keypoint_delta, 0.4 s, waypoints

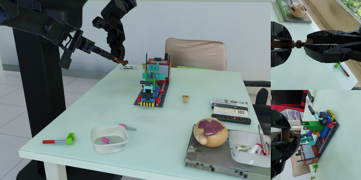R -124 285 1143, 70 50 52, -56 -8 83, 29. L -81 313 1181, 14 63 -77, -70 61 37, 19. Camera 556, 0 37 93, 100 0 0

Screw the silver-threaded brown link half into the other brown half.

R505504503473509527526488475 L500499500513489493486512507
